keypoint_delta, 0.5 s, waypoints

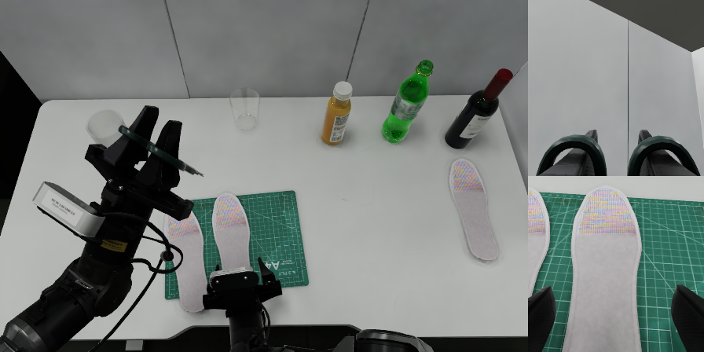R -54 797 207, -14 52 84, 98 -2 18, 77. L -117 363 252, 43 -62 66, 83 -2 -55, 26. Camera 855, -1 89 46, 100 1 0

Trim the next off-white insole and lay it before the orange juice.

R493500492493500496501501500 L500500500482500511517499488
